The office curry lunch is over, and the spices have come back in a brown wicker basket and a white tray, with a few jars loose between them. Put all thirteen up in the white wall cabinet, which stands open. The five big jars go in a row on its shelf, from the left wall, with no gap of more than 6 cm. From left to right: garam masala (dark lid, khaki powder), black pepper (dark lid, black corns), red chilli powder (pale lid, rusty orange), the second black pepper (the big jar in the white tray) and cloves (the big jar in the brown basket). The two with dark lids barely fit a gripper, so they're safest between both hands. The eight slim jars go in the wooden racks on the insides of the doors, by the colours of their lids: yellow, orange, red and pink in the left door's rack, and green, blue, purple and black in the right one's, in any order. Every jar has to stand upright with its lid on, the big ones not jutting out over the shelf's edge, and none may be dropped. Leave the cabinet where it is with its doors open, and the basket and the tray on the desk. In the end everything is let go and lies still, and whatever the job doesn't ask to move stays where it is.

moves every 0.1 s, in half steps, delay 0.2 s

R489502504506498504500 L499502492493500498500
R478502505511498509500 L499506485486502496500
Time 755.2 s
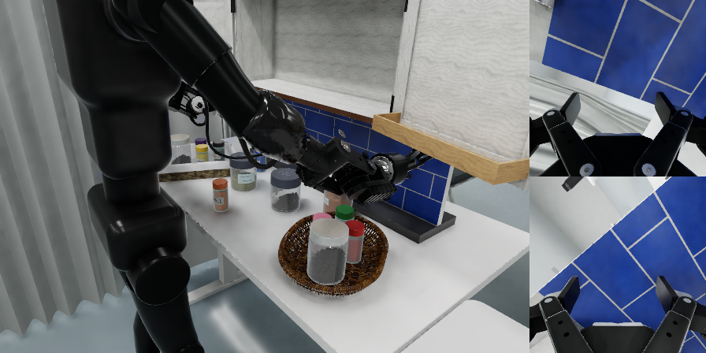C524 R599578454582512556543422454087e500538394 L500577604586506550485408537088e401537541

R453508509523494520500 L496514468470504493500
R431512515535490528500 L493520454459504491500
R406516516538488538500 L491524434446504491500
R392518519538486544500 L489530422435504490500
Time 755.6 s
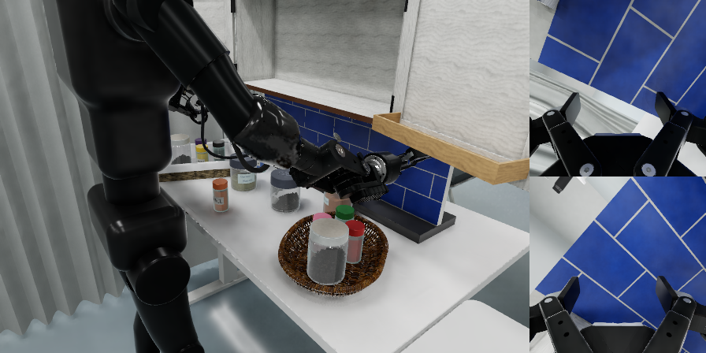C524 R590578457577512562555437444087e496540388 L500579597588511547481419555088e396538541

R382518518533486542500 L486528414433504495476
R379518517526486540500 L484530415435502501476
R375520518518484536500 L484524413439500506484e460506486
R375520518513482532500 L481524411441500511500e466506486
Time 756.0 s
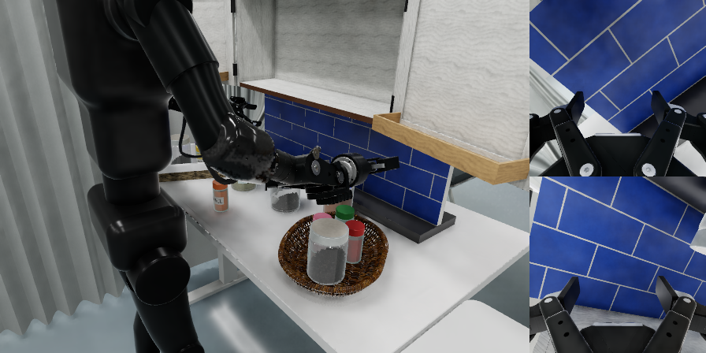C524 R570581462568517572572468439087e487543379 L499584583589525538479449583074e389539540

R371522518507482527500 L480520408447500518500
R369522518504480524500 L479518410453498522500
R369522518500478519500 L482508420463500521500
R369522518497478516500 L484504432474502517500
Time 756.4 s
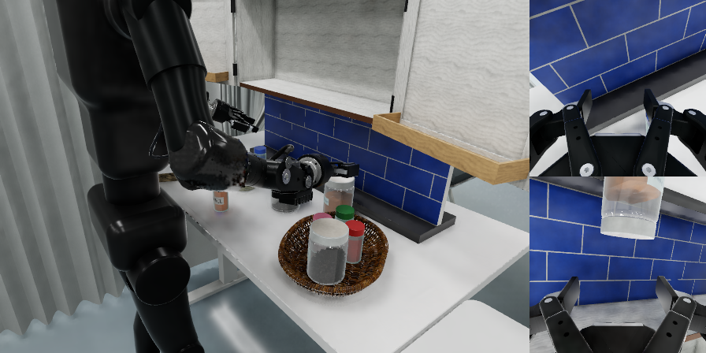C524 R542584467552524582585492449087e477543370 L495590562584550522481489598065e383539538

R380520515497478511500 L489500455485502511500
R394518512497480509500 L492500471492502509500
R429512507497486505500 L496498487
R453508505499492503500 L501496496
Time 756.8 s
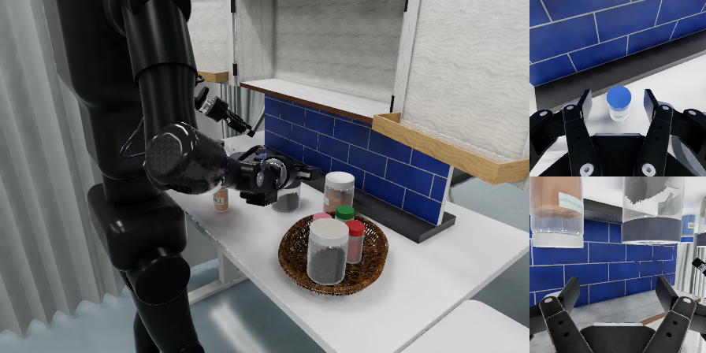C524 R520588470538528588592498461087e472542366 L492590553579560514482500598065e382539538

R479504501 Le499488511
R492502501 Le499488511
L499498504
hold
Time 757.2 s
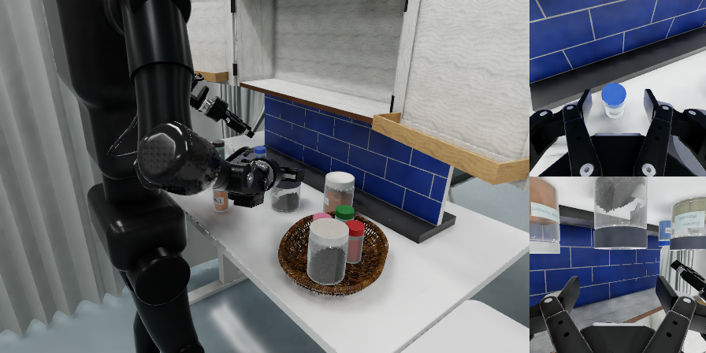C524 R512589471533530590594500466087e470541364 L492590551578561513483500599065e382538538

hold
hold
R500514506
R501530510499500503500
R506562525 L503512501
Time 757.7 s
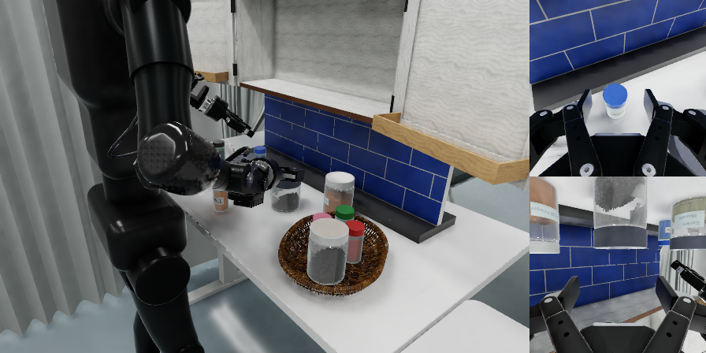C524 R512590471533530590594500466087e470543366 L492590552578561514483500599065e382538539

R510588537 L507526502
R511586545 L514554504
R513572551502498499500 L521574506
R518544559 L528568503
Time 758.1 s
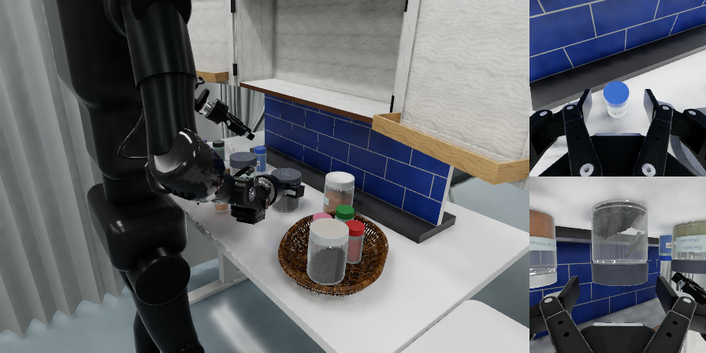C524 R514606476533531589594500465087e471548376 L493595553578561514483500599065e385539538

R520526565 L539552502
R516508554 L536530501
R511506539 L527522499
R508504523 L517512501
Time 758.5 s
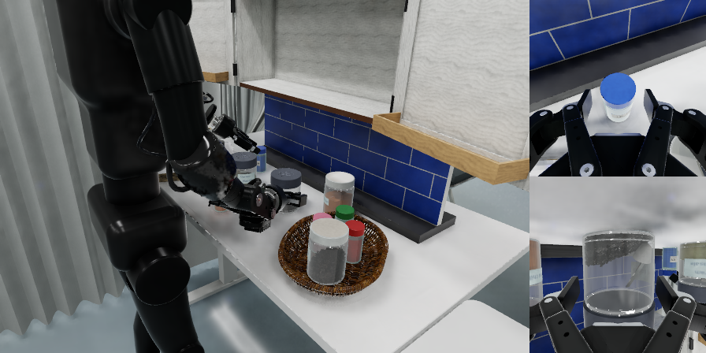C524 R517613485532531590594500466087e474552389 L498606554578561514483500598065e391542536

R505500515 L512508498
R503498508500500500460e515496506 L506502498500500500460
R502498506500500500460e513496502 L503500497500500500460
R504498501499500498460 L502500499500500500460
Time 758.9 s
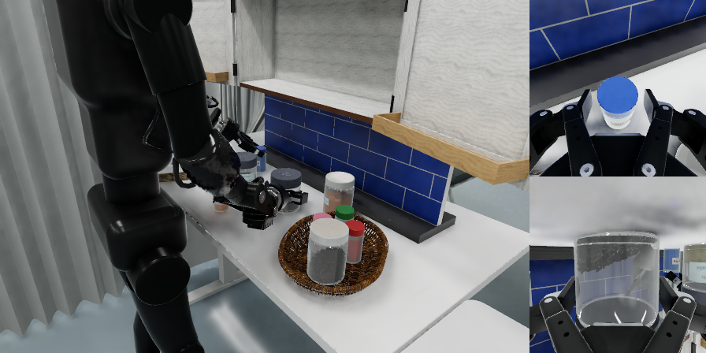C524 R517614490532530590594501466085e475552394 L501609554578561514482500598053e395543535

R506498498499500498460 L501500497499500498460
R502498499500500500460 L501500497499500498460
L501500497500500500460
R503490501 L500492500
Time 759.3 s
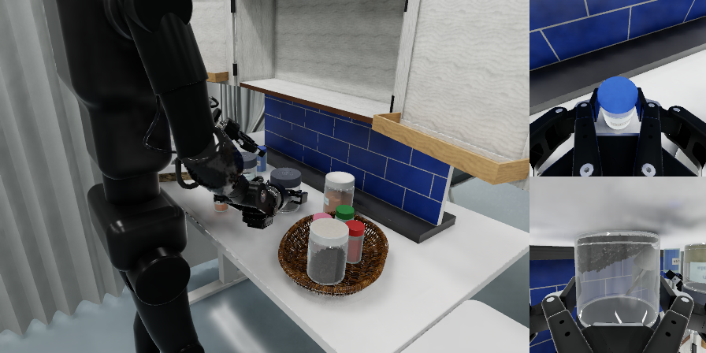C524 R518614490532531590594500466085e476552394 L501609554578561514482500598044e395543535

R502482499 L500482500
R501462497 L501460504
R501448497 L499444504
R503436497 L499434504
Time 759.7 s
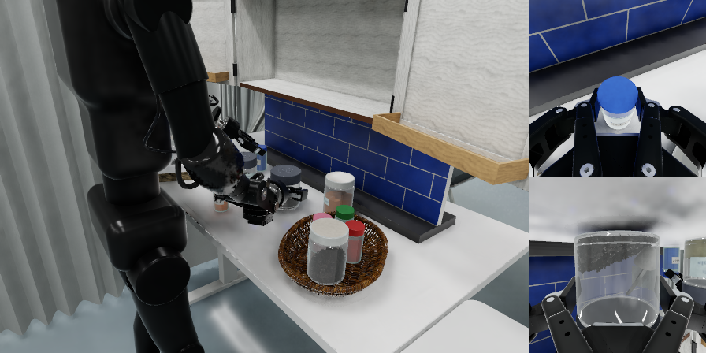C524 R518610490532531590594500466085e477551391 L501606553578561514482500598044e394543536

R503434495e516482454 L499432504
R503450495e516484467 L499448504e489478523
R501470496 L499464504e494480519
R501488496 L499482504
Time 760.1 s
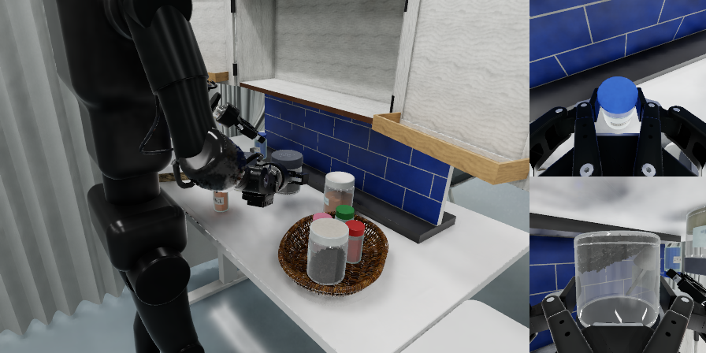C524 R518599490532530590594500466085e478549384 L501595553578561514482501598044e392540538

R501496497 L501492504
L501496502
hold
hold
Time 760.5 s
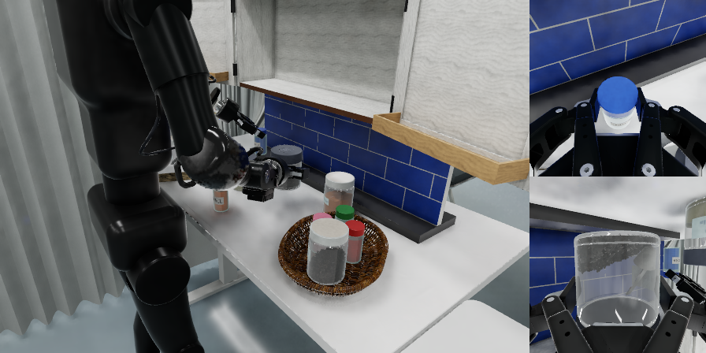C524 R518596490532531590594500466085e479548382 L501592554578561514482500598044e391538540

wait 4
R494486502502498499490 L506500485500504500490
R491470505 L513502470499508498490
R482436515504492499490 L525506430501518496490
R473408522506488498490 L534508400501526496490
R467380528508484497490 L532510369499532496490
R466368530508484497490 L529508360499534496490
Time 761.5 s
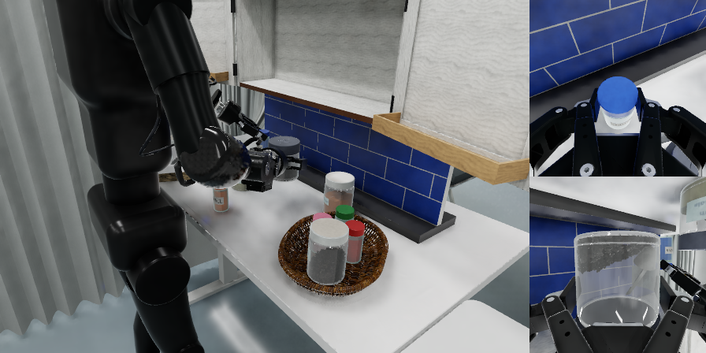C524 R514585493528529592596501471085e481546379 L505593542580560506493499600044e393539539

R468358536508484497490 L512512353497536497490
R468360538508486497490 L500510355497538499490e520506491
R474358549507488496490 L479514355500536500490e511506494
R478360556507488496490 L468512359500536500490
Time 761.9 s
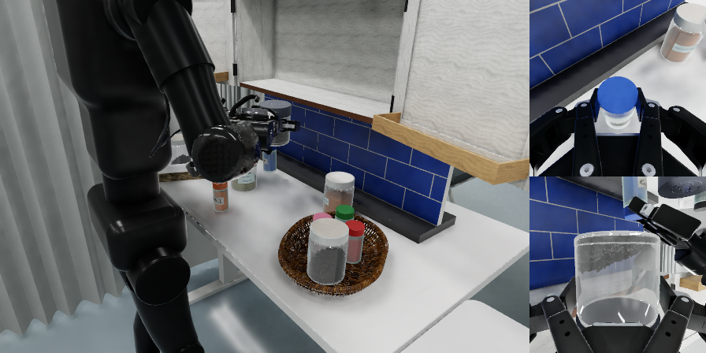C524 R507559499518525595598502481085e487543380 L507596514580558485518500598044e397542537

R496376571507490496490 L454516361498534501490
R511398578504494494490 L446520364499532503490
R537430597501498496490e563466608 L439520362499532503490
R552450611497502499490e565448613 L438520365501530502490
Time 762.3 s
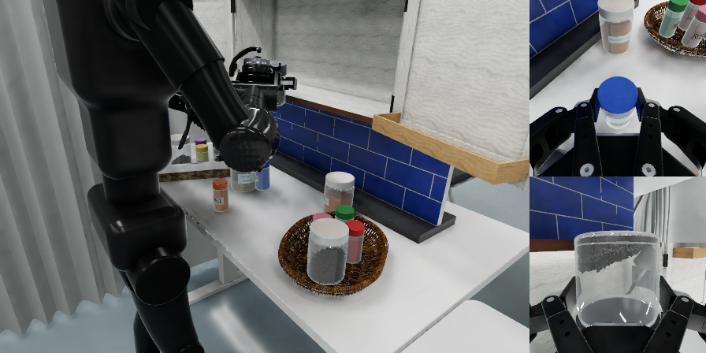C524 R507537511513524596599500487085e496540392 L499599487574559467541500591044e399544534

R563478608493506498490 L441522379501528504490
R558494603492506501490 L446522389499524504490
R539514573494504502490 L467526427499516503490
R520518548498504501490e517464539 L479530454498510501490
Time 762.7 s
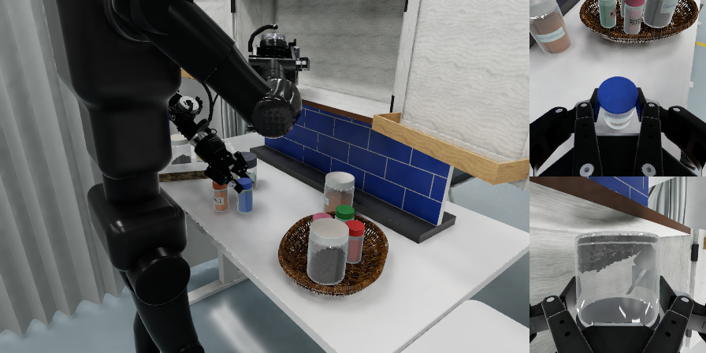C524 R519533532517529594598500483085e505533411 L487603463565561454558499581044e400547530

R508524523e519470513 L492530484
R509516508 L493526492
R506510500499500498514 L497514497500500500521
R502506499 L496508495501500502521
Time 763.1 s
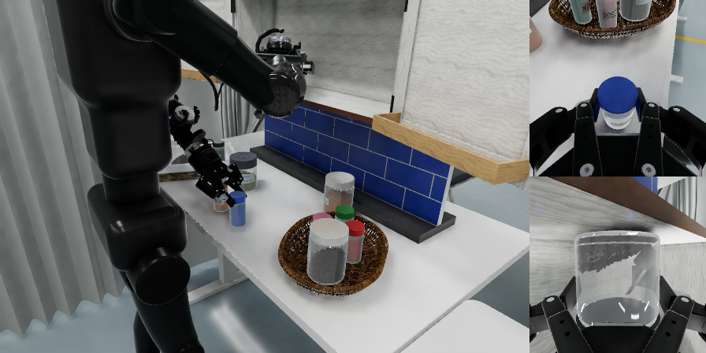C524 R522537538518530594598501481085e507529418 L485608458563560451561500579044e401549528

R500502500 L498504494500500500518
Re508488499 L497504497
Re508488499 L495504497
L495504497
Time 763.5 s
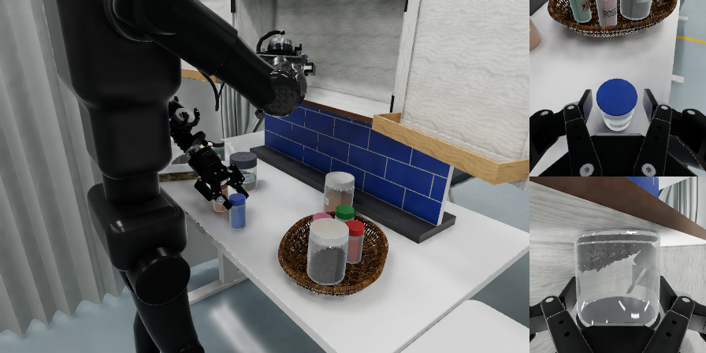C524 R522538538518530594598501481086e508528417 L485608458563560451561499579063e401549527

L497504499
hold
hold
hold
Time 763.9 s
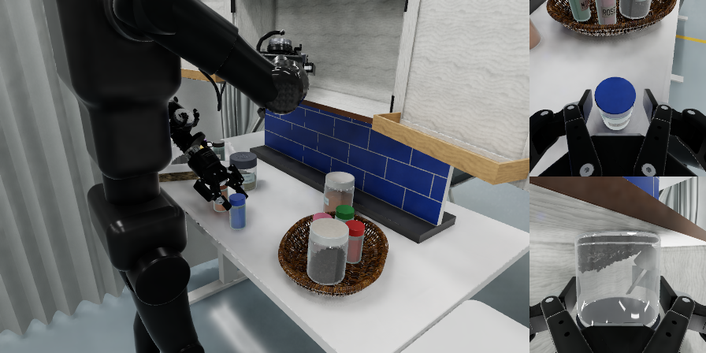C524 R522538538518530594598500481086e508527417 L485609458563561451561499579063e400549527

hold
hold
R500498494 L495494504
R498496488 L492486507
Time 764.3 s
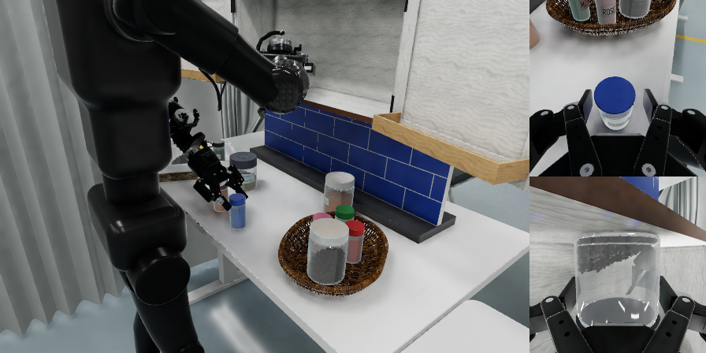C524 R522538538518530594598500481086e508527417 L485609457563560451561499579063e400549527

R496492474 L480474517
R494490464e515490463 L475462525
R491486440e519488443 L456448546501496502500
R489480422 L441438564
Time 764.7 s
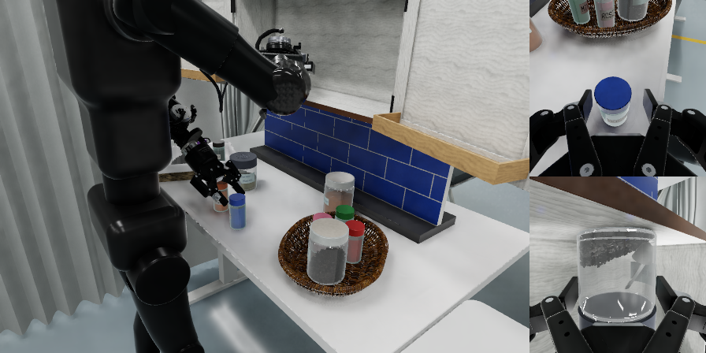C524 R521536534518530594598501481086e509527412 L481604459563560451562500579063e396546531

R489494403499504498500 L426448588502490499500
R490508394499506498500 L420464607503486501500
R493540391498510501500e485502393 L415482619503480503500
R499558391500516500500e473502393 L418492622503478503500
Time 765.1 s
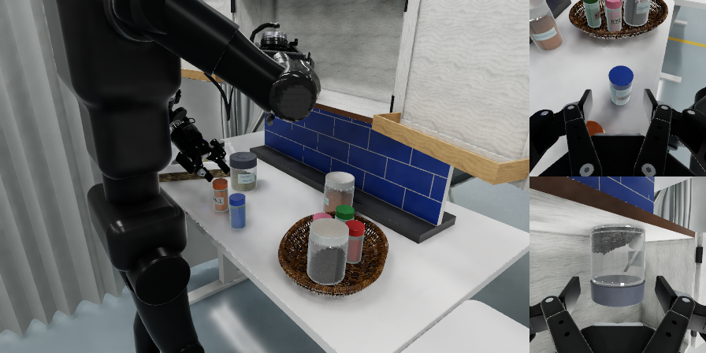C524 R518534516520529594598499480086e510526397 L469592474566559454557500582063e381535540

R506582397496518501500 L416500621503476508524
R510590404497518503500 L417502623503474509524
R523598412495518504500 L420502621503472509516
R530606420495518504500 L420504621503472509500
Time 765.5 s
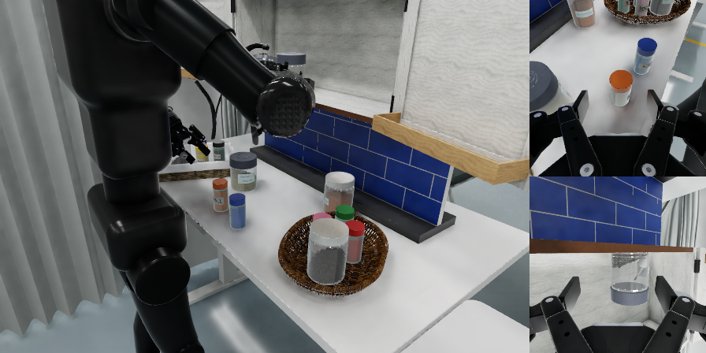C524 R519546496531528591595499468086e504527379 L454590497572560466542501591085e365515545

R542608429493518504500 L420506621503470509500
R544608435493518504500 L420506621504468511500
R549604439492518503500e467522484 L422504619504468511500
R548606442493518504500 L423504616506468511500
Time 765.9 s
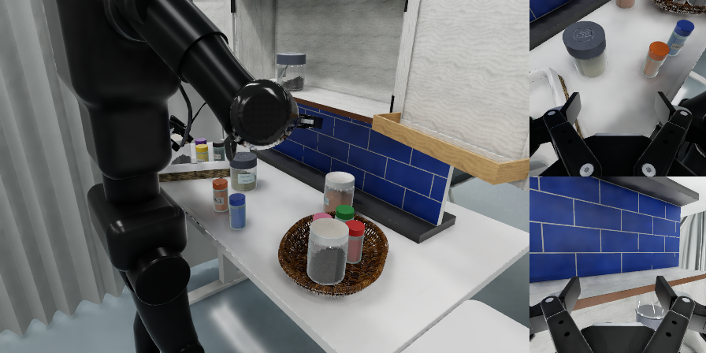C524 R528565482542531586590500456086e498529370 L440590520575564482522503598087e359497546

R549602446494518506500 L422506613504466511500
R550600448492518507500 L423508612504466511500
R544586456493516504500 L432508599503470509500
R536574463495514504500 L440506585503474508500
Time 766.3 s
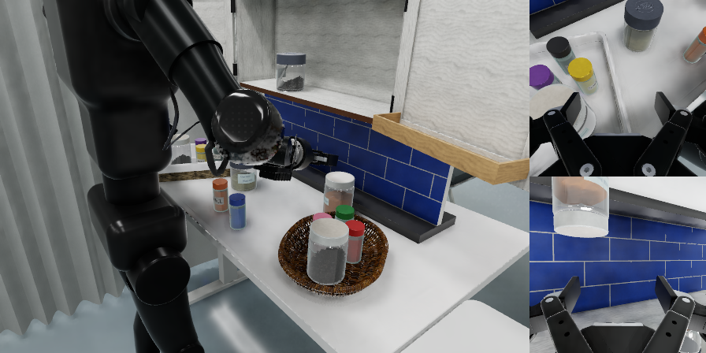C524 R537583472550535579585500447086e493533369 L427590540574568499500502600087e360487546

R520552477495510504500 L458504558502482506500
R510534486497506503500 L473502539501488504500
R503516495 L489500516
R499506498 L494500508
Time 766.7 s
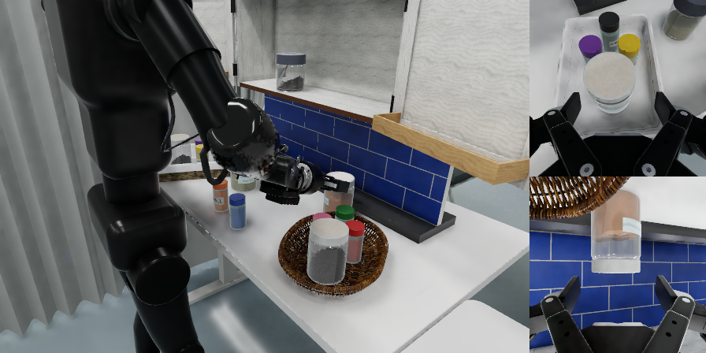C524 R544597465556540573579499439086e491536372 L417592556570571512483501599087e360483545

hold
hold
hold
hold
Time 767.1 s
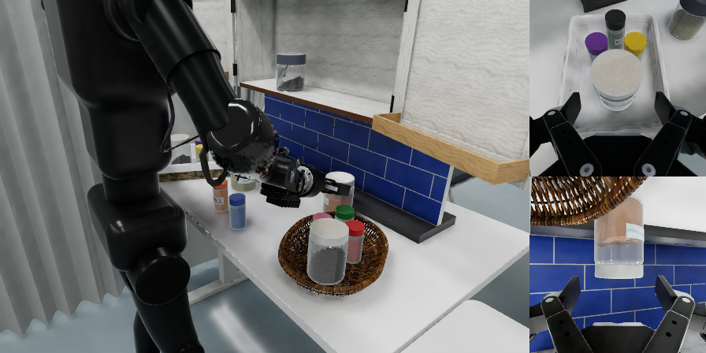C524 R544597465556540573579499439086e491537373 L416592557569571512482500598087e360484545

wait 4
R508506510 L511508501
R515510520 L520518502
R530516539 L540534506
R538524551 L551544508
R537522553 L555542507
R533518548 L552536506
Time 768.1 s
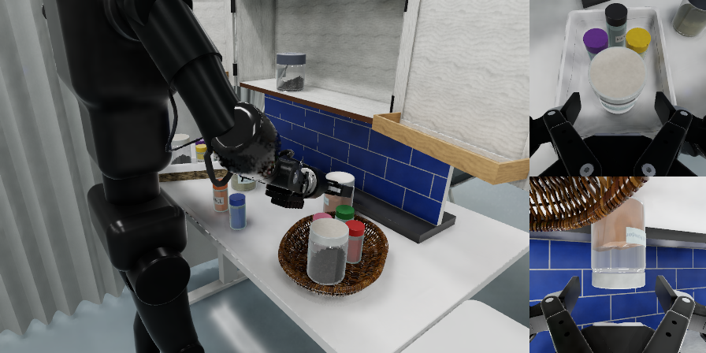C524 R549602470556540572579500439086e492539379 L421598558568572512482500598087e359490546

R525512536 L542528505
R520510529 L533520504
R513506519 L522512503
R509502514 L517508501
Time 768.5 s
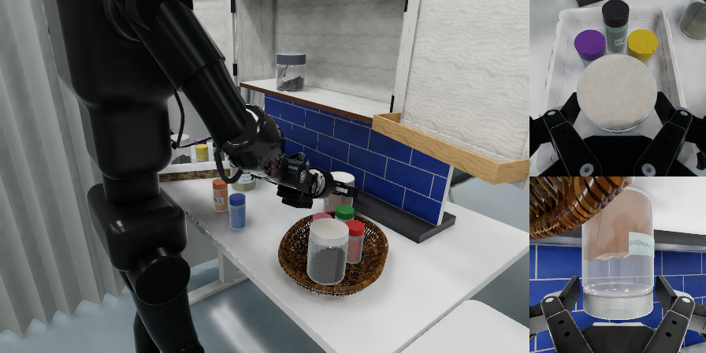C524 R554605477556540573579500439086e494542388 L427604559569572512482500598087e359499546

R504500507500500500460 L511504501502502499460
R503498503500500500460 L506500500502502499460
R503498501500500500460 L504498501500500500460
R503498501500500500460 L504498501500500500460
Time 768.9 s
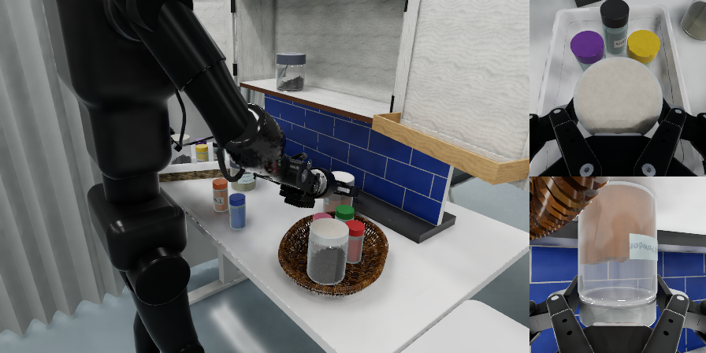C524 R555606479556540573579500439080e494543392 L429606559569571512482500598081e359502546

R503498501500500500460 L504498501500500500460
R503490501 L504490501
R502482499 L504482501
R504458499 L503460501
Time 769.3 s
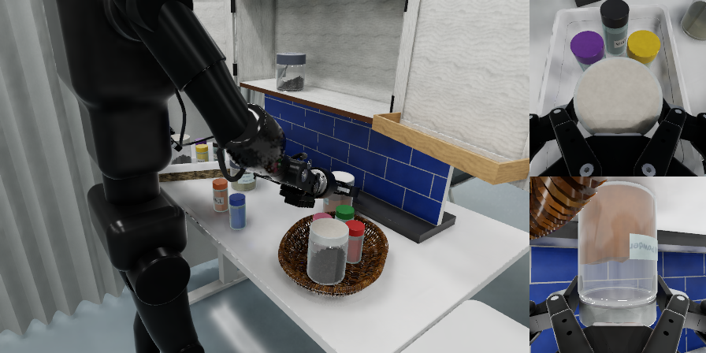C524 R555605479555541573579500439081e495542391 L430605559569572512482500598081e359500546

R505444496 L500444500
R505432496 L497436503
R504432494 L497434503
R504448494 L498450501
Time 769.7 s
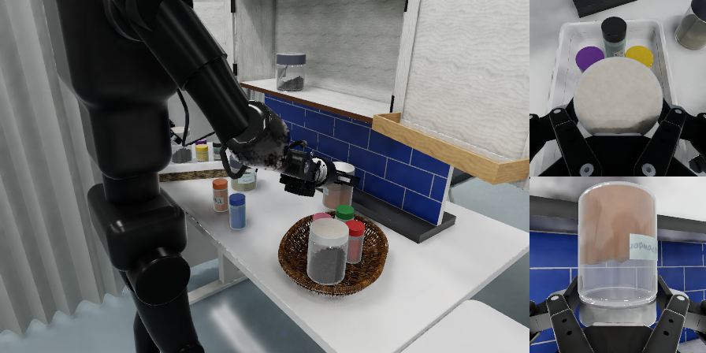C524 R555596480555541573579500439081e496539386 L430596559569571512482500598081e360492546

R505466496 L498466501
R505484496 L498484501
R503492497 L500494500
R503496497
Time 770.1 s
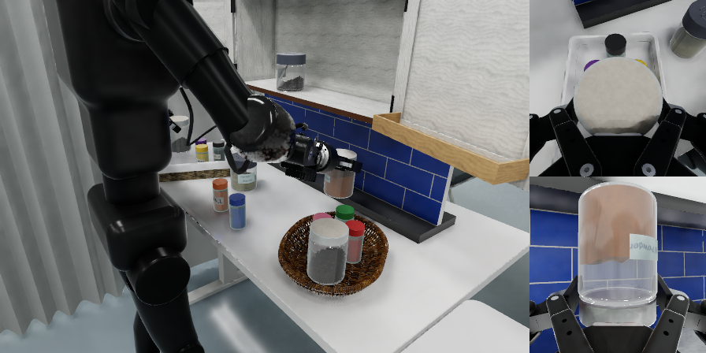C524 R555588480555540573579500439081e498537382 L430588559569572513482500598081e361484546

R504498499
R504498499
R504498499
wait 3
R491490499 L503498484500504500490
R482484497500496500490 L505498471498508501490
R458468495502488499490 L515496438496516501490
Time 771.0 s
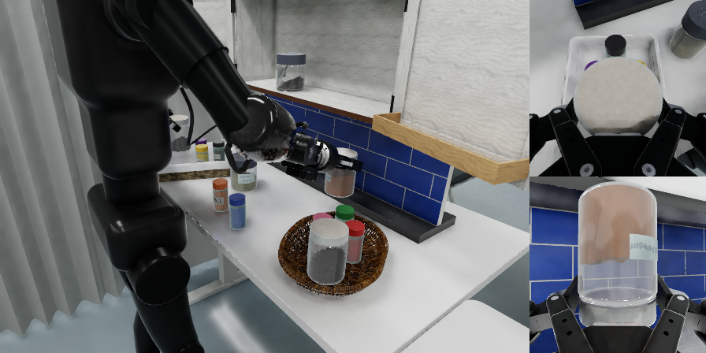C524 R555587479556540573579500439081e498536381 L430588558569571512483500599081e361484546

R444454491502484499490 L521496411495524504490
R428434492500480500490 L539490388494528500490
R419422491500478500490 L552486384494530500490
R420408495502478499490 L572482381492530496490
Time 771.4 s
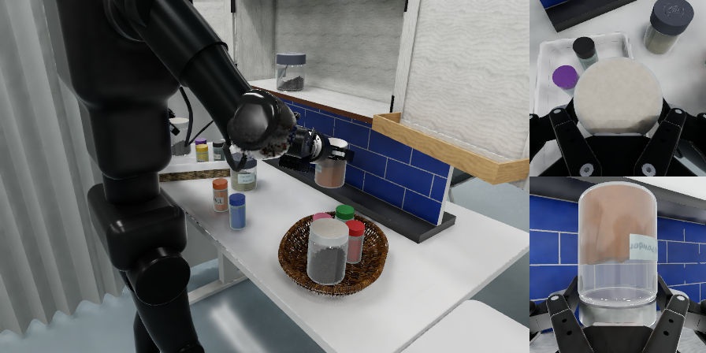C524 R544578479548539579585501448081e498531374 L434587542568573499498503600081e361485546

R423408496501478502490 L587478387495528491490
R432398506500478500490 L601476391494526489490
R441394513500480500490 L610474394492524488490
R456384525502482499490 L621472401493520485490
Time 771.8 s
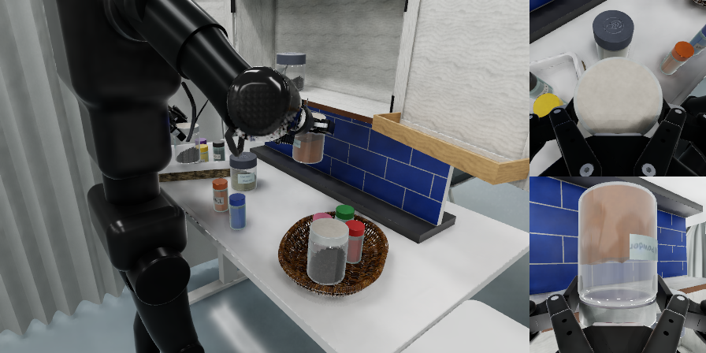C524 R528559479534539585592503462081e500522366 L448585519567572483518507598081e363498547

R465382533502482499490 L626474403494516487490
R484384546501486497490 L634480409496514489490
R498390558501490496490 L640486415497512491490
R516408573503494495490 L644502425501510491490
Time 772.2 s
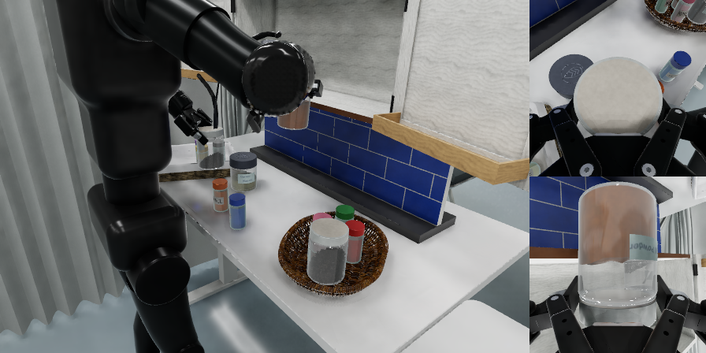C524 R521540484525540588596504471081e505515367 L468583504568569474528508596081e373518548

R530424583503496497490 L644514433504508494490e663548475
R546450594501500497490e549468596 L635536444509506501490e661520470
R558468603501502496490e542458602 L633544458513504502490
R559490590498504494490 L599564467511502503490
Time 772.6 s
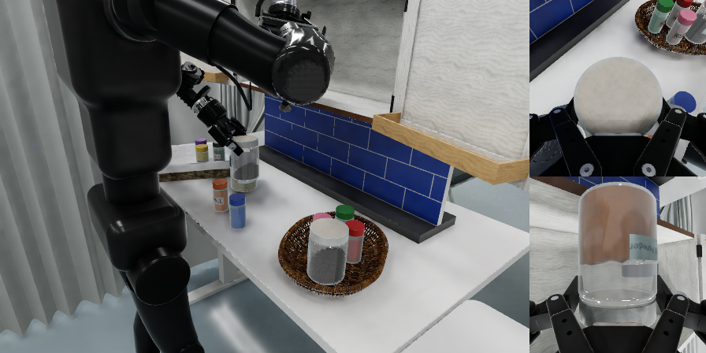C524 R526524498523540589597503474081e513513382 L494587491568568472533506594081e400534543

R546508575499504496490 L565578472507502502490
R524526547 L530572484e546500474
R511530528e505486522 L514556491e531494485
R504528511e506480504 L509532501
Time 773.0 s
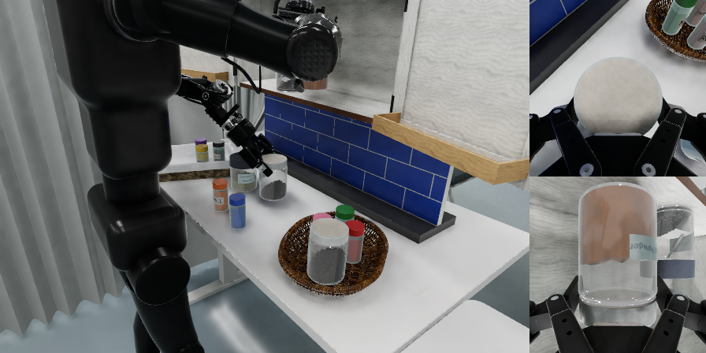C524 R537524514527540588596500471081e518509397 L511600486566571476533501594081e419537535

R503518503 L504522501
R502508499500500500514 L501510497502502499514
R500506500500500500507 L497506499501502502508
R500504500500500500506 L499502498501502502507
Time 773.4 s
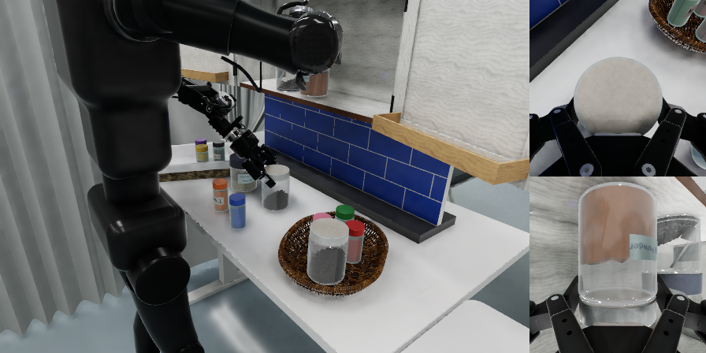C524 R538528516526540588596500471081e519507399 L512607486567571476533500594081e423536533

R500506500e502490499
R500506500e502490499
R504502499
hold
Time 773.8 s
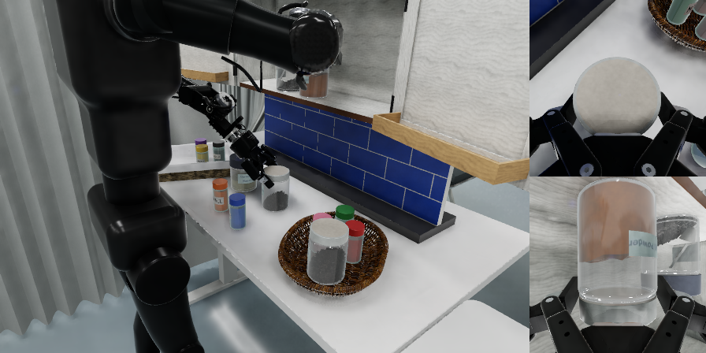C524 R537529516526540588596500472086e519506399 L512607486566571476534500594087e423536533

hold
hold
R497498492 L496498501
R495492485 L492492503
R489484468 L484482508
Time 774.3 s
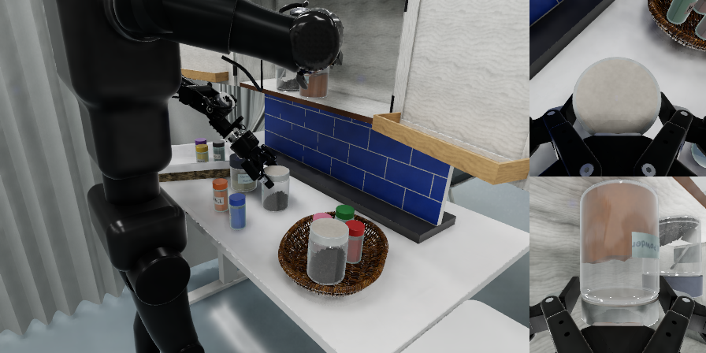C524 R538529516526540588596500471086e519506398 L512607486566571476534500594087e423536533

R487480454 L477476512
R484488446 L463466516
R484496444e492476446 L453458518
R468534443503504497500e487496441 L440464516499500496500
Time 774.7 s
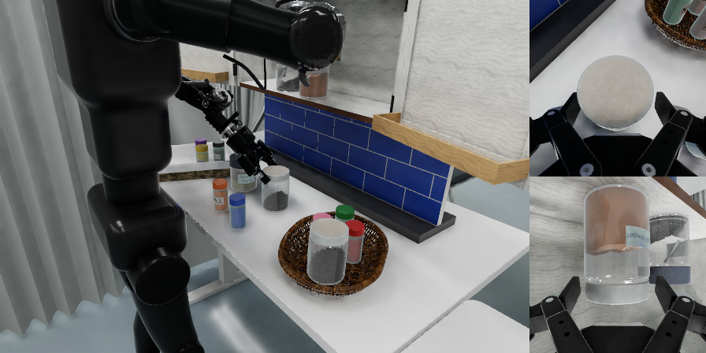C524 R535525508526540588596500472086e518504391 L508602487566571476535500594087e418534537

R459564440506504494500 L430476513497500492500e440478541
R441606437506502498500 L408494508497500491476e420482537
R442622435506506500500 L392504504496502489476
R440636440505506503500 L379514496495500491484
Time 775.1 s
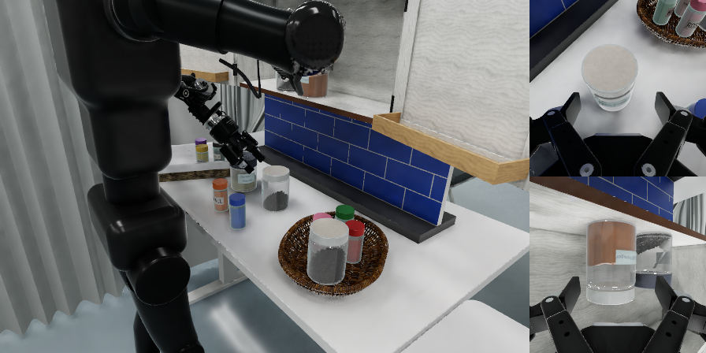C524 R527535497530533589595497470086e515507381 L495596488570567474536499593081e407532544

R442638446506506504500 L375518493496496493500
R446640453504506505500e444586477 L391518490495496497500
R447642454502508506500e433590482 L406520491496496501500e418500489
R448644456500510506500 L439512495e436504485
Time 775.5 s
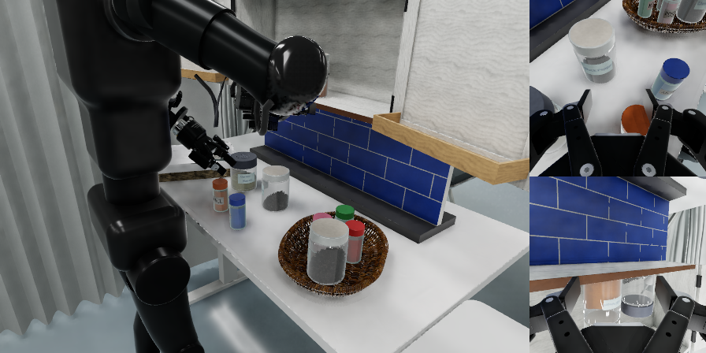C524 R517560486534528590594497466086e506520374 L472598486574561472536499593064e390530546

R446644457500510506500 L455512492
R452628463497508505500 L480504496
R454616469496508506500e420564501 L492500501
R466578480497506503500e427550497
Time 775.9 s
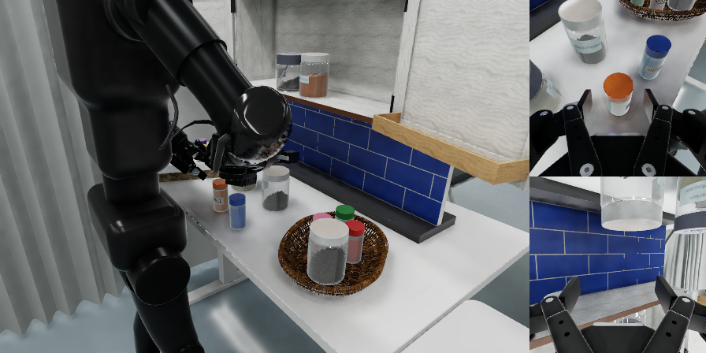C524 R508587478539529587591499460086e494534373 L464600485574561473535500594064e381530545

R473556484497506505500 Le479508488
R487522494 Le479508488
R496506499 L494502496
hold
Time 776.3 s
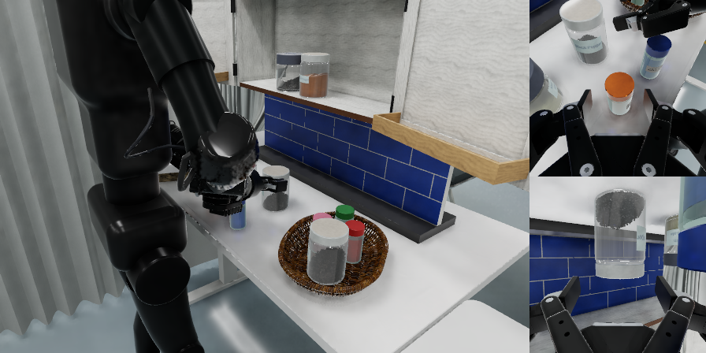C524 R504599475541531586590499457086e485541373 L464600486574561473534499594064e379530544

L504496501
hold
hold
hold
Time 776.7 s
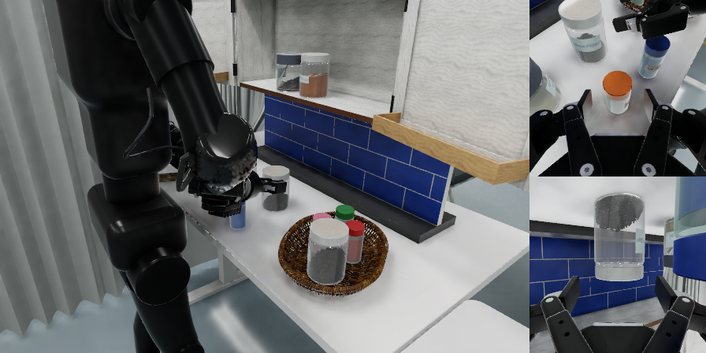C524 R504599475541531586590499457086e485542373 L464600485574561473534500594064e378531544

hold
hold
hold
R504504511
